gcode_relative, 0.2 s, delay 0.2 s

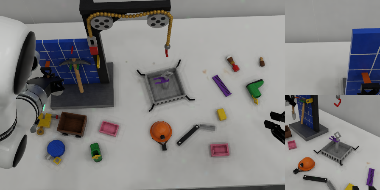R 305 -240 143, 55 59 -59, 73 -68 0, 18. L 444 250 125, 67 0 -74, 0 -100 0, 8. Camera 102 53 794, 39 -2 -92, -6 -100 0

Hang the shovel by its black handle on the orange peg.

T2 G91 G1 X2.9 Y-0.1 Z-1.1 A0.0 B0.0 C0.0 S0.0
